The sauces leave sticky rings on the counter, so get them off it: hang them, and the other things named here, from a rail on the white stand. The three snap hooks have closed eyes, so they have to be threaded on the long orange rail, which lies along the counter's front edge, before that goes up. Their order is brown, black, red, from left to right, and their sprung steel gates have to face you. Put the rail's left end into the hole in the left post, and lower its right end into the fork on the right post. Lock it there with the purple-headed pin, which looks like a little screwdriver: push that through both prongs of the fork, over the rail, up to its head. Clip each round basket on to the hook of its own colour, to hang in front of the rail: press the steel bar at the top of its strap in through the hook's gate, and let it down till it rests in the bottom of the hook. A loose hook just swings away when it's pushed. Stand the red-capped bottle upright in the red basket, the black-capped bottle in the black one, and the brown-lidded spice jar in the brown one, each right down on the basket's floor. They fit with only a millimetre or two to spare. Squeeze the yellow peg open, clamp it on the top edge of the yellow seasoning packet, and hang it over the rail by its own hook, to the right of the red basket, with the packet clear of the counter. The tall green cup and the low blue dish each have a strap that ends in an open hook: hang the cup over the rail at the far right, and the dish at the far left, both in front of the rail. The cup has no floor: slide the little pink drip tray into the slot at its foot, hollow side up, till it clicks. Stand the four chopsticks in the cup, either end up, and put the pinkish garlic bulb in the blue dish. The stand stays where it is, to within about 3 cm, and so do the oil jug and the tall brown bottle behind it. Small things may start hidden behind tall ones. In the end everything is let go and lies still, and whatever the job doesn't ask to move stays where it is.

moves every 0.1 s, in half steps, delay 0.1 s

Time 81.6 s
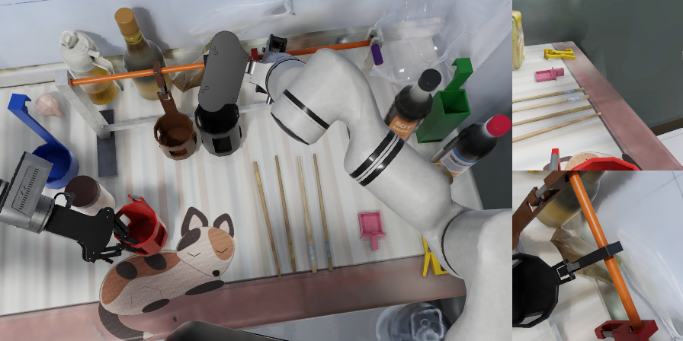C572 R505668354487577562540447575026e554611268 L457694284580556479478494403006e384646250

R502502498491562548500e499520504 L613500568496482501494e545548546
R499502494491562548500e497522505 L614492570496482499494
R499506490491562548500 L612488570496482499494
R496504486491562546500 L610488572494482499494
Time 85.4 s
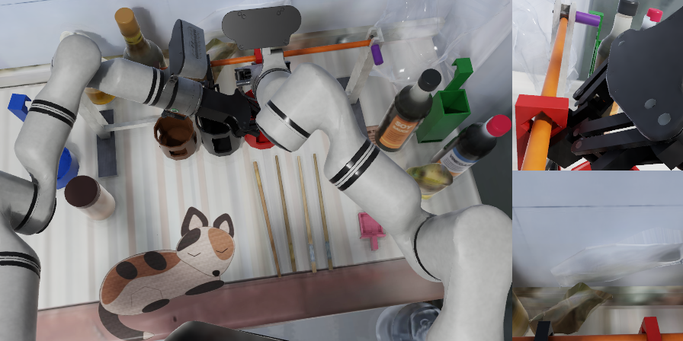C572 R503675355490577563599501516010e551619269 L508690336584554498510480402006e424645287

L499506508
L499506506
L501508504
L500510502
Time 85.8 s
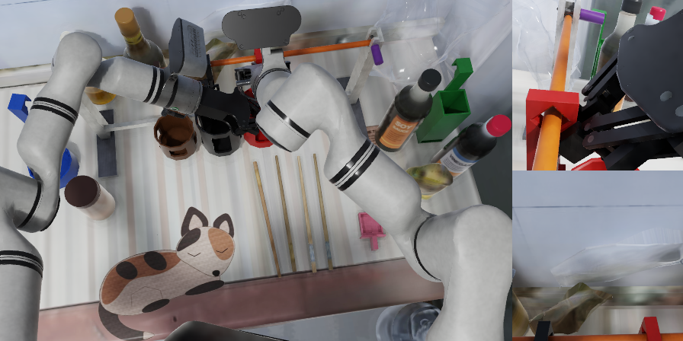C572 R503675355490577563599501516010e551619269 L508691336584554498510480402006e425645287

L500510502
L498510502
L497508505
L496508503
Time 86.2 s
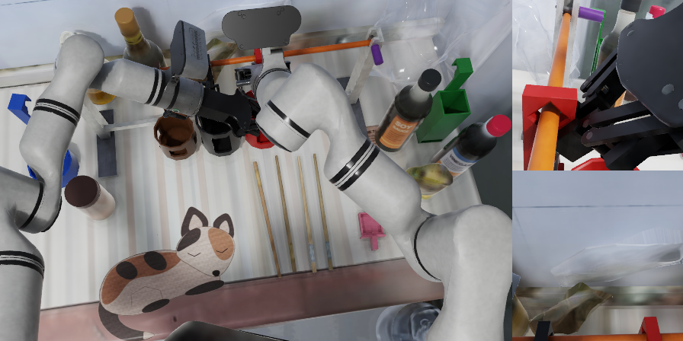C572 R503675355490577563599501516010e551619269 L508692336584554498510481402006e425645287

L496506503
L498506502
L498506502
L496506503
L496504503
L498504500
L498504500
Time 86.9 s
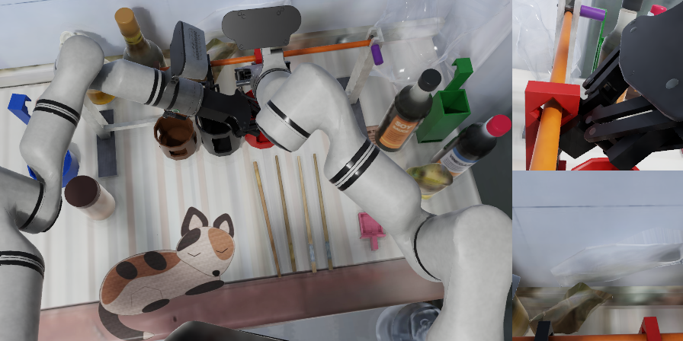C572 R503675355490577563599501516010e551619269 L508692336584554498510481402006e425646287

L498504500
hold
hold
hold
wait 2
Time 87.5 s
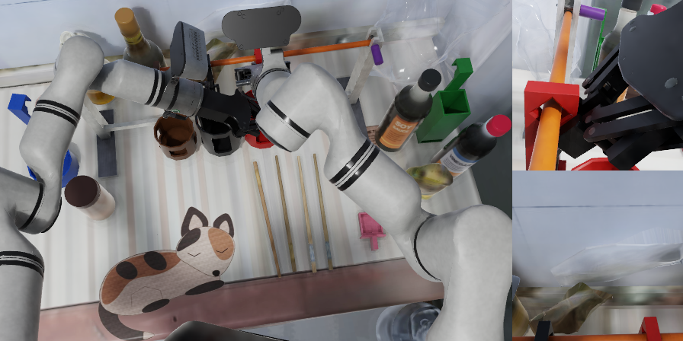C572 R503675355490577563599501516010e551619269 L508692336584554498510481402006e425646287

hold
hold
hold
R500500500500500500517 L500500502500500500526
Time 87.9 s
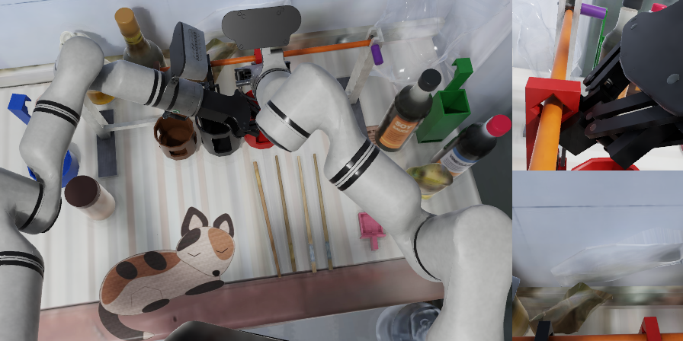C572 R503675355490577563599501516010e551619269 L508692336584554498510481402006e425646287

R500500500500500500517 L500500502500500500526
R500500500500500500514 L500500500500500500521
L500498498502500500505
L500500500
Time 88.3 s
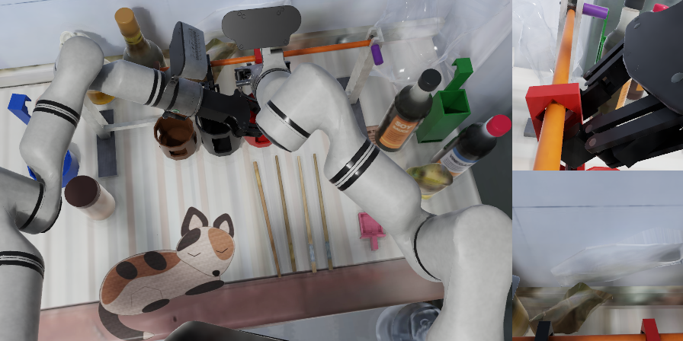C572 R503675355490577563599501516025e551619269 L508692336584554498511481402031e425646287

hold
hold
hold
hold
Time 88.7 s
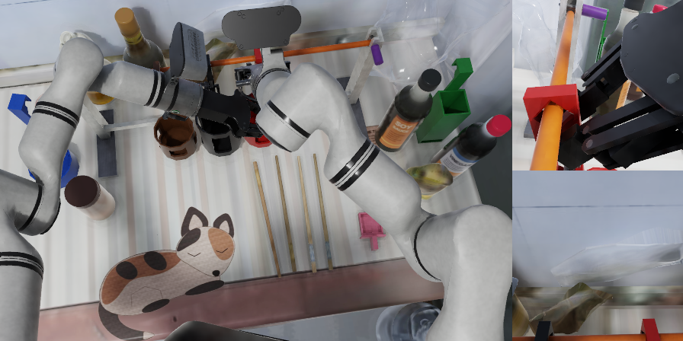C572 R503675355490577563599501516025e552618269 L508692337584554499511481403031e425646287

R504478483
R505458465
R545450451504498499533 L496476499
R584454443506494501533 L490452500
R629482458509492503522 L463428494500496500532
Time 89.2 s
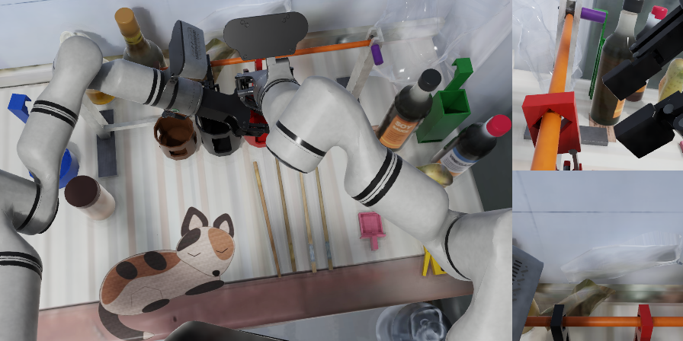C572 R508666345486575565598501520053e565617266 L508688337584554499511481402031e421645286

R643504470511490504505 L441420487502494500532
R649516469511486506500 L407458474506486497521
R644510464513482508500e649554389 L387498460506480497505
R646508462513484508500e628552367 L372532457504476497500
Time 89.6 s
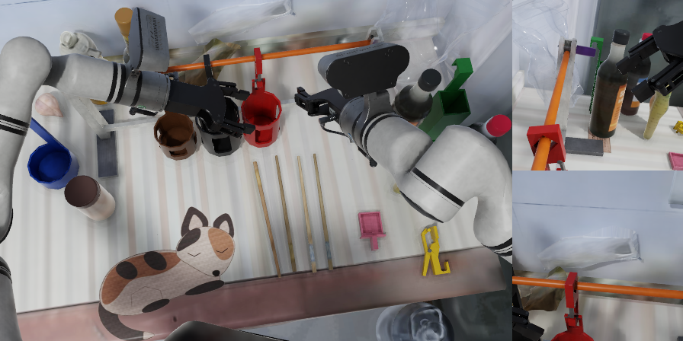C572 R534665339474567569594502534058e595622250 L492678331585552507518484403062e406647276

R643508458511484508500 L378532458505474495500e419558377
R642504462514484510500 L380536453507474495500e440558368
R643504468516484512500 L381536451507474495500
R638506473516482514500 L381530451509474495500
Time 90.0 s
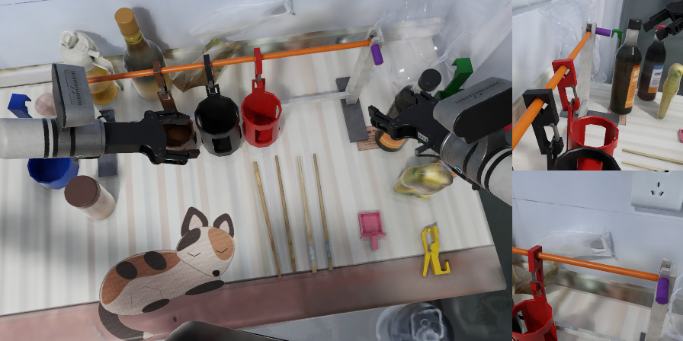C572 R561665332460557571587499550058e611632228 L468683322584548526534490406062e391657252

R630506476515480518500 L381522451511474492500
R592508482511482517500 L381514449509476493500
R559506487508486513500 L383508447507476493500
R519500493505492505500 L383504447509476493500e520516408
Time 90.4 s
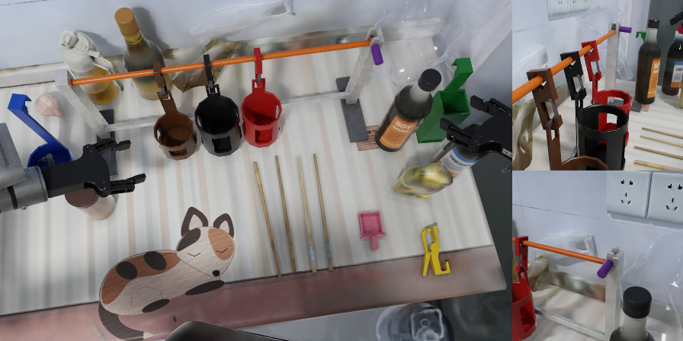C572 R584665328446546571579499561058e612639220 L441685312580540546551498414062e389661226

L384508445507476493500e527516421
R494500499 L394526441507478493500
L400542440507478493500
L427570446504480489500
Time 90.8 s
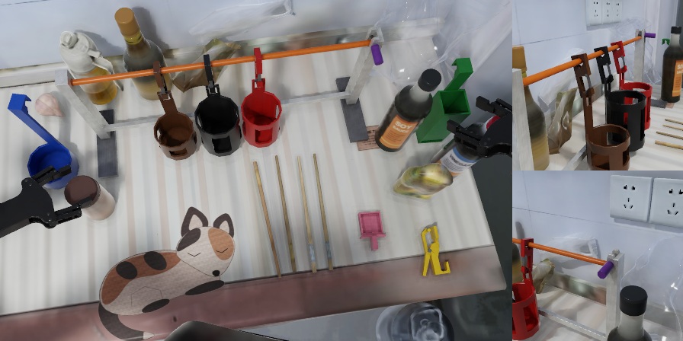C572 R583665328446545571579499561058e612640221 L422690303573534559562501422062e393664214

L450584453504482489500
L477574465503488491500
L488554475503492493500
L499524490
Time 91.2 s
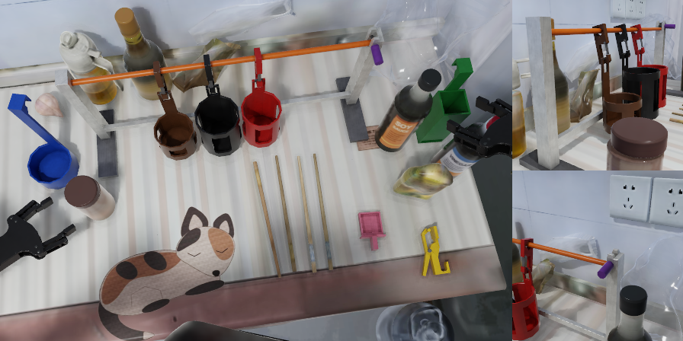C572 R583665328446545571579499561058e612640221 L414704296569527567570501429062e397667211

L503508495
L504498499
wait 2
L514478510
L526460522
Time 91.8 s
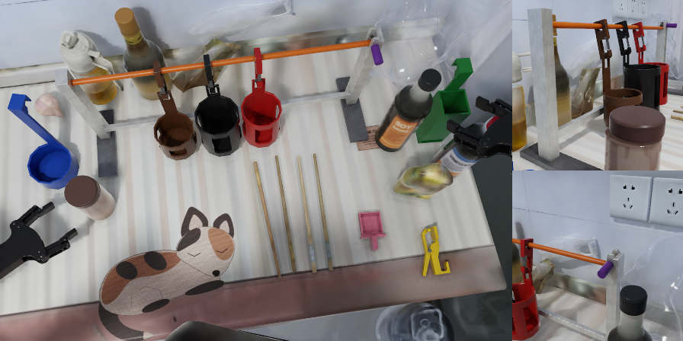C572 R583665328446545571579499561058e612640221 L415704296569527567570500428062e398668211

L526472526
L526490526
L528504526
L530510528
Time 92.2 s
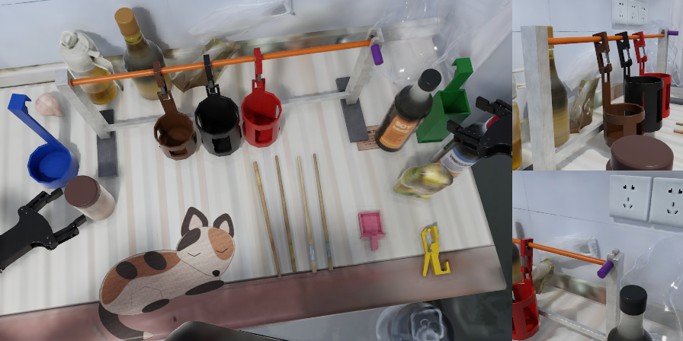C572 R583665328446545571579499561058e612640221 L421700302569527567570501428062e401670210

L530512528
L528510526
L517506516500500498460
L507502505500500498460
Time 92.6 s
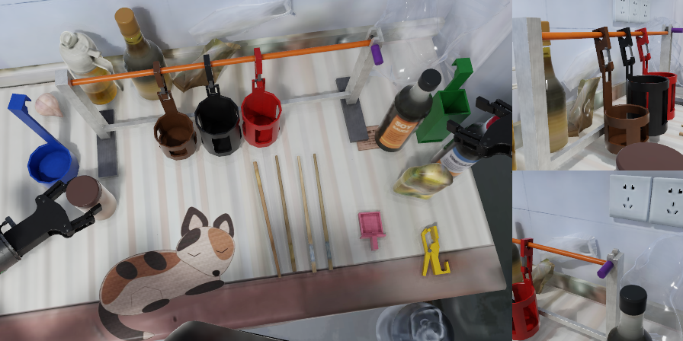C572 R583665328446545571579499561058e612640221 L426702307569526567570500428059e403672212

L502500500500500500460
L502500500498500500460
L500500500498500500460
L500474500
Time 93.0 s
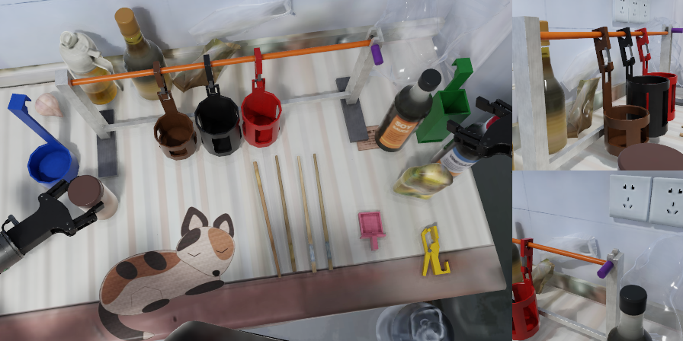C572 R583665328446545571579499561058e612640221 L426702307569527567570500428059e403672211

L500448500
L527424518504500499490
L554418536e515512504
L584424550508500501490e529526516
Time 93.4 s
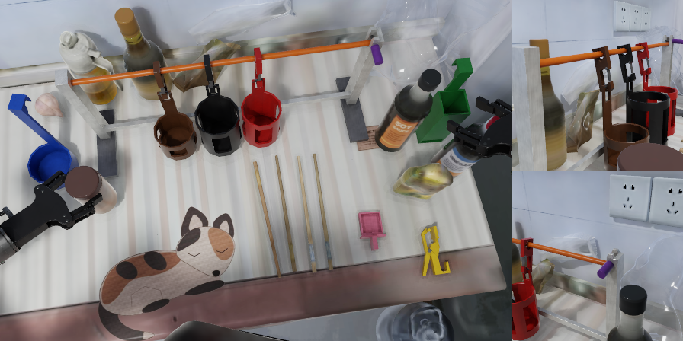C572 R583665328446545571579499561058e612640221 L432690310569527567570499428059e403672211

L596436560513498504490
L606440559510500500490
L606440559506500499490
L601450564506500499490
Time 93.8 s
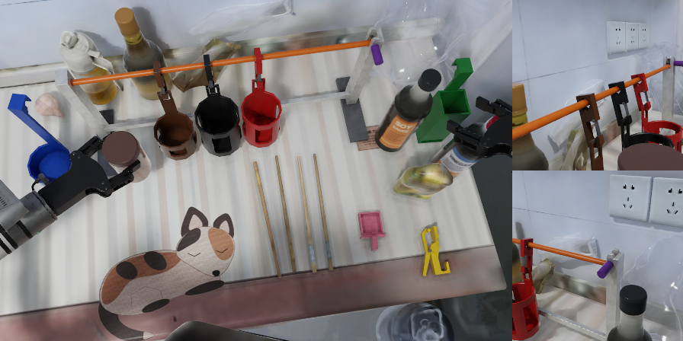C572 R583665328446545571579499561058e612640221 L455677324568524569570504429059e408677219

L593460569508500501490
L554484565
L523496557
L501504534
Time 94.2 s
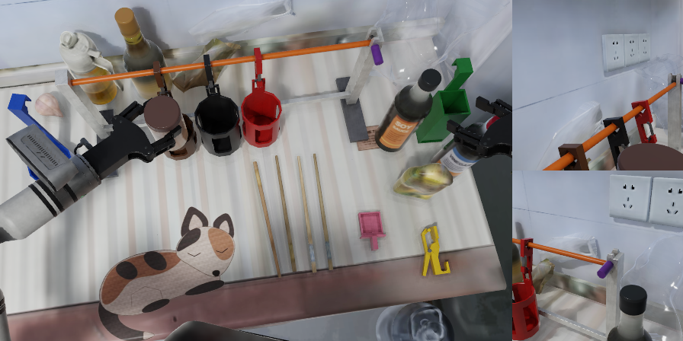C572 R583665328446545571579499561058e612640221 L464676335568523570571506429059e410679227

L504496512
L502496502
L502494500
L502494500
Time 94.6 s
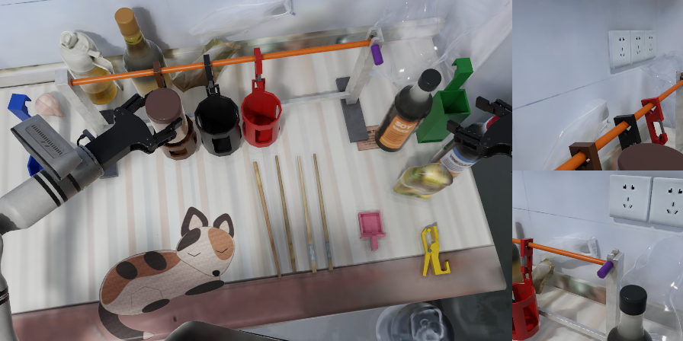C572 R583665328446545571579499561058e612640221 L464676336568523570570506429059e410679230

L500494500
L500494502
L500496502
L500496502
L500494500
L500494500
L500494500
L500494500
L500494500
L500494500
L500496502
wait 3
L498502502
L497506505
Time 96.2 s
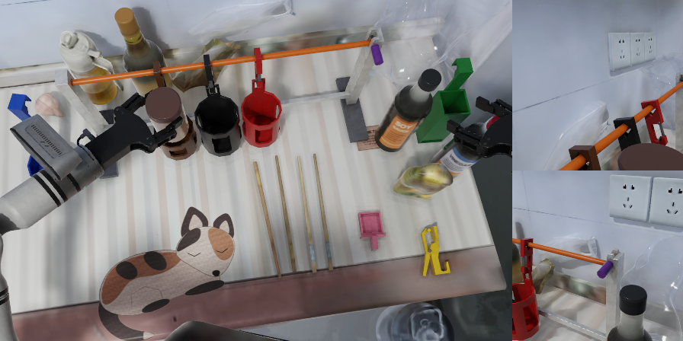C572 R583665328446545571579499561058e612640221 L464675336568523570571506429059e410679230

L497508507500498498490
L499506504
L498508502
L498510502
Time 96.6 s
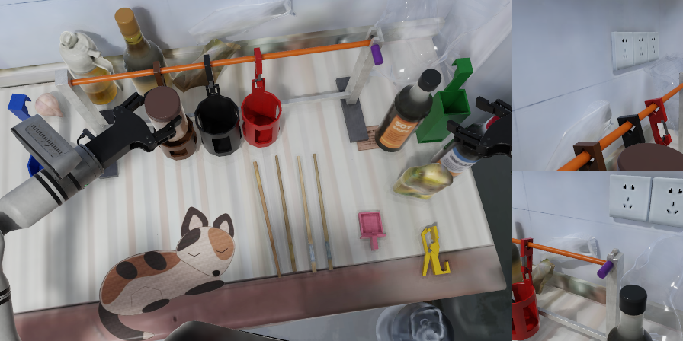C572 R583665328446545571579499561058e612640221 L463677337567522570571506430059e410679230

L499510504498500498490
L499508504e491496497
L500508502e491496497
L500510500
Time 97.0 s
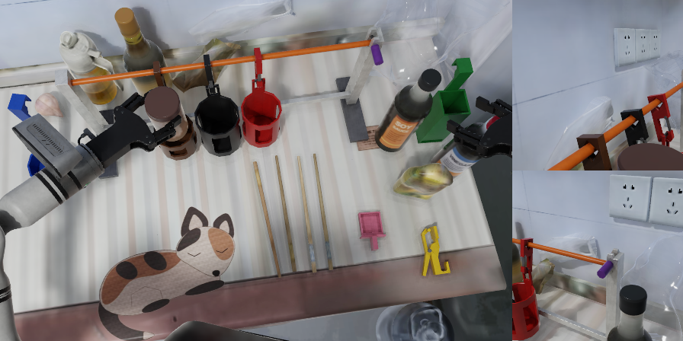C572 R583665328446545571579499561058e612640221 L463678338568522570571505430059e410679230

L498512500
L500510500
L500510500
L500512500
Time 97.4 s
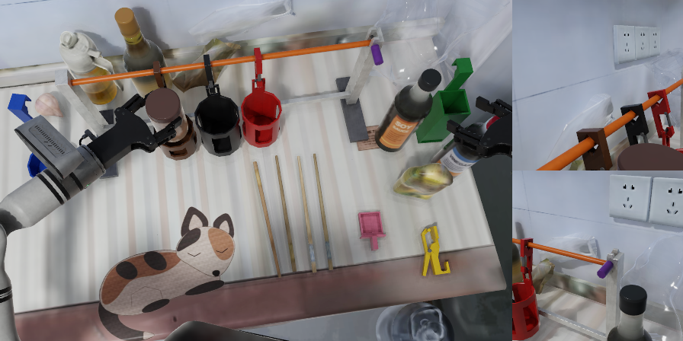C572 R583665328446545571579499561058e612640221 L463680338568522570571505430059e410679230

L500512500
L502510500
L502510500
L500510500e491496493
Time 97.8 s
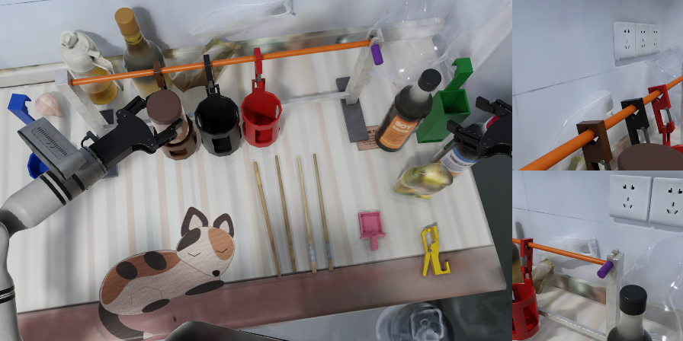C572 R583665328446545571579499561058e612640221 L463682338568522570571505430059e410679229

L500512500e489494494
L498510498
L498510498498500498490
L500512500
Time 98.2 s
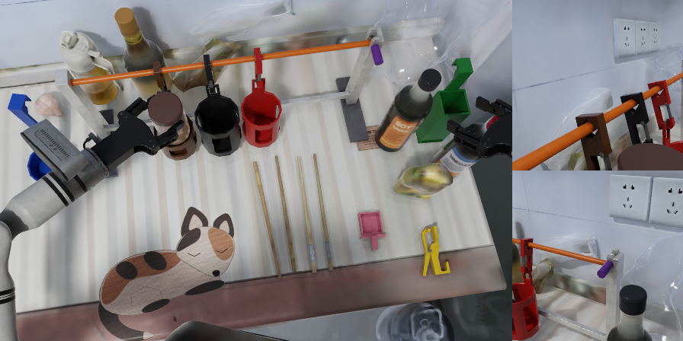C572 R583665328446545571579499561058e612640221 L463684338568522570571504430059e410679228

L500514500
L502510500
L504508499498500498490
L504510499
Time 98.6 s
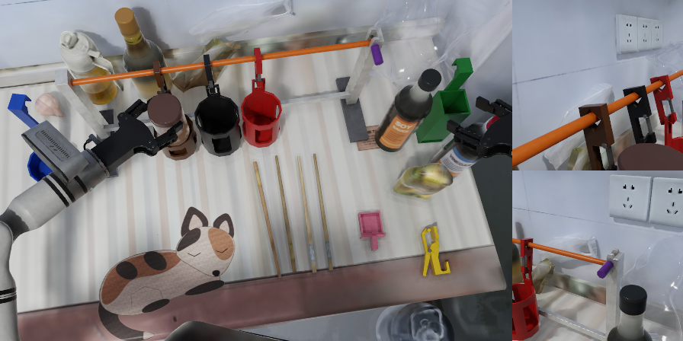C572 R583665328446545571579499561058e612640221 L463686338568522570571504430059e410679228

L502512500e492496499
L502510500e490496500
L500510498498500500490
L498512500
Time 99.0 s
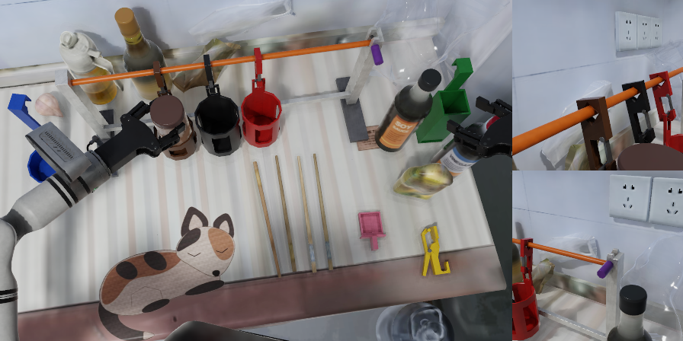C572 R583665328446545571579499561058e612640221 L463687338568523570571503430059e409679228

L498512500
L500510500498500500490
L504510499
L502512500498502498490
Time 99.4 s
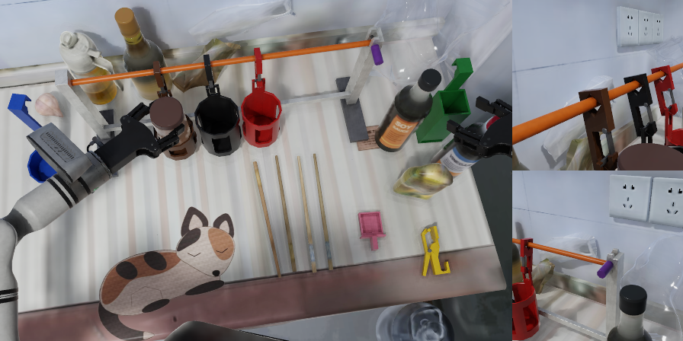C572 R583665328446545571579499561058e612640221 L463690339567524570572502430059e409679228

L502512500
L504508497
L504508499498500500490
L504510499496500499490
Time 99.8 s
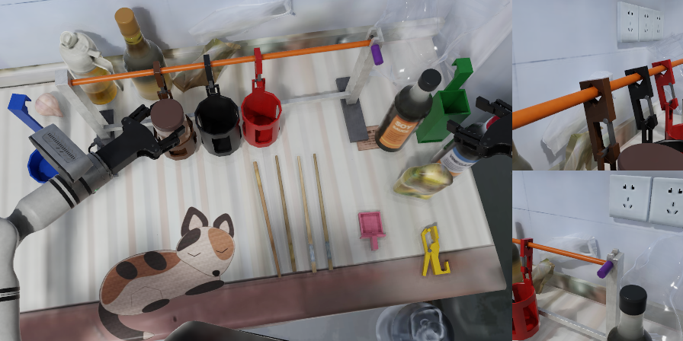C572 R583665328446545571579499561058e612640221 L463692339568524570571502430059e410679229

L502510502494500499490
L502508502
L502508502
L502510502496502499490
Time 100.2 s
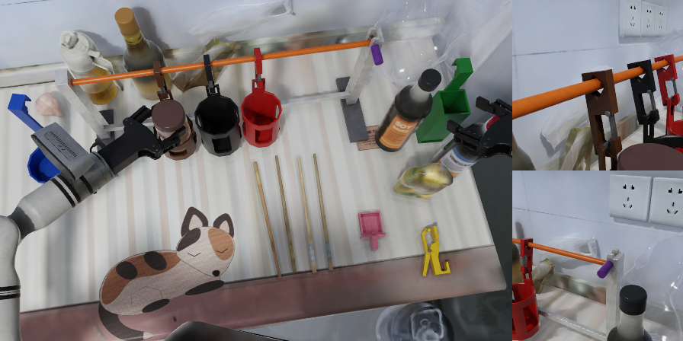C572 R583665328446545571579499561058e612640221 L463693339568526569572499430059e409679229

L502510502e491494505
L504508499
L502506500
hold
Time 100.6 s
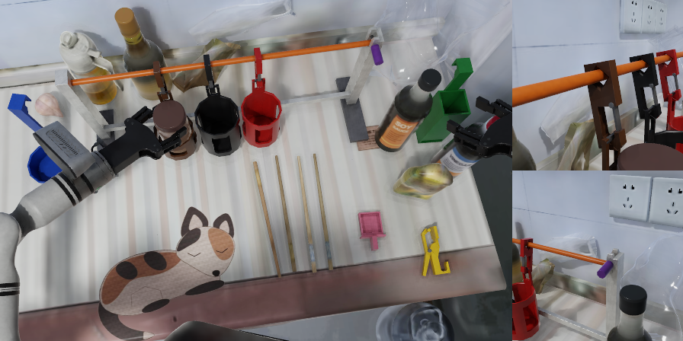C572 R583665328446545571579499561058e612640221 L463694339568526568571498430059e408678230

hold
hold
hold
R488506514 L502502500498500500514
R478514530
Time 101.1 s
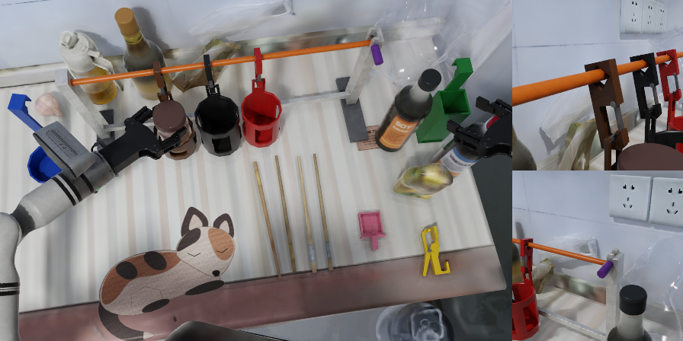C572 R582666330446546571579499561058e611640223 L463695340568526568571498430060e408678229

R460520546 L483494480
R452522558 L464488463
R453520552 L432484441496496501484
R462520544 L414478428494494503484
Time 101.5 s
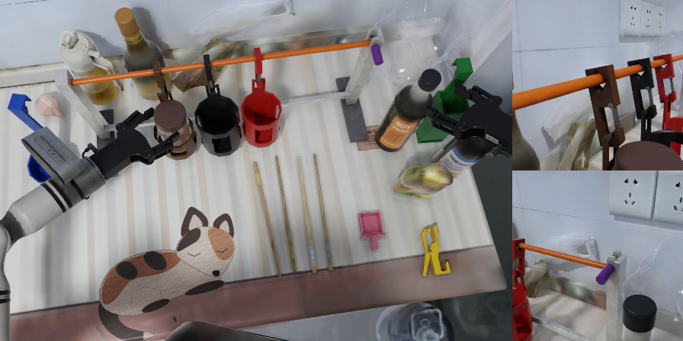C572 R575670339446546571579499561058e608642229 L457691333568526569571498430058e405675224

R471520535 L396480455481478509489
R474518530 L390484484470464515500
R484508517500498500460 L378478498471458521500
R493502505500498500460 L370478497469458523500e438436493
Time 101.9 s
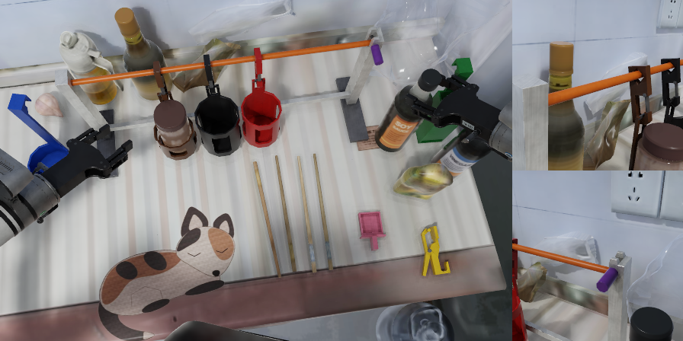C572 R571674345446545570579500561043e605644234 L432686328546546576588491453047e393664215

R496498501500498500460 L367472490469458523500e438428505
R498498500500500500461 L370468483469458523500
R498500500500500500461 L378468482471460521500
R498500500500500500461 L386470483471462521500
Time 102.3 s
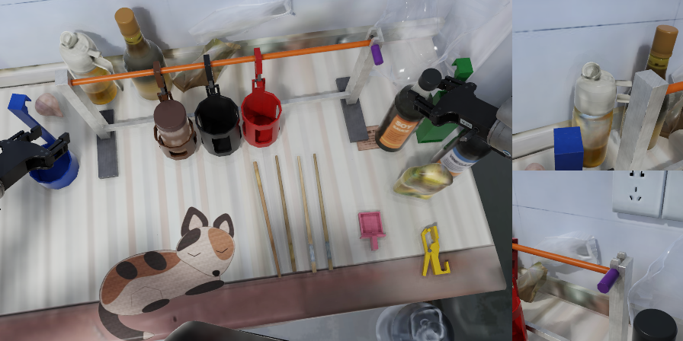C572 R571674345445546570579500561040e605643235 L406679325516566573598495483047e383650219

R496472501 L430498505480476515500
R496446501 L470522529491492509500
R463412495504494497490 L494524517
R430390492506488497490 L497504507
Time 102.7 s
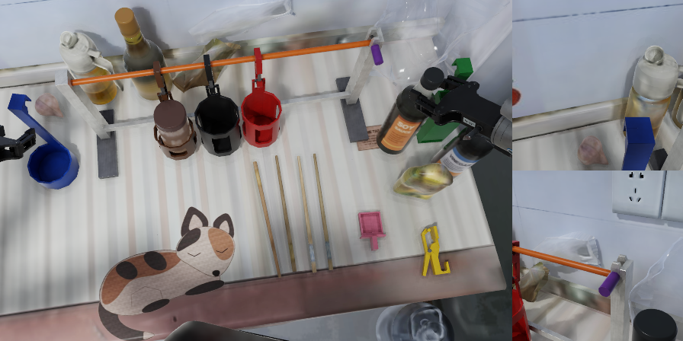C572 R569667343446548569579501561040e605640235 L400681328507572569599499490047e379643224

R394404484508482497490e495478519 L496500501
R383428477508482497490e489494522
R374440472508478497490
R374438470510476499490
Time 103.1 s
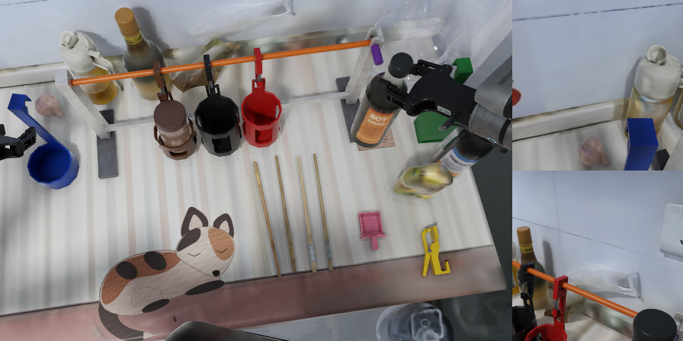C572 R547653338438547563570498571040e605636239 L400681328507572569600499490047e379643224

R375434474510476499490
R373432477510474499490
R369432479510472500490
R367436480508472501490e445484563
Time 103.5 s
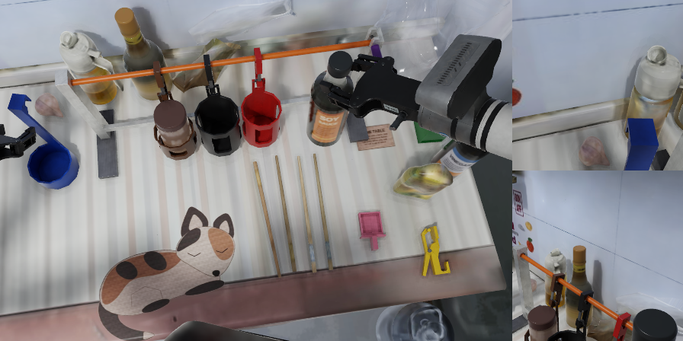C572 R523643333429546554557493582040e599632247 L400681328507572569600499490047e379643224

R365446476509472503490e437490562
R363450474509472505490
R364468484507474505490
R368480498507478505490
